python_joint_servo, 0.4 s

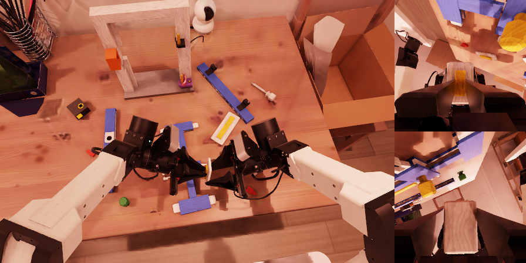R joints 14 105 56 -17 -65 -39, 305 -65 100, -6 93 -37, -91 10 41, 43. L joints -28 118 82 -28 64 38, 315 -45 117, -27 -87 -40, 91 -10 -40, 15. Camera 152 -4 752, 40 -7 -91, -16 -99 0
right.servo_j([0.250, 1.841, 0.983, -0.298, -1.136, -0.680])
right.gripper.move(0.043)
left.servo_j([-0.493, 2.066, 1.431, -0.493, 1.115, 0.661])
left.gripper.move(0.015)

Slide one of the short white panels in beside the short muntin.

right.servo_j([0.254, 1.836, 0.983, -0.296, -1.135, -0.673])
right.gripper.move(0.055)
left.servo_j([-0.498, 2.064, 1.424, -0.482, 1.111, 0.654])
left.gripper.move(0.000)
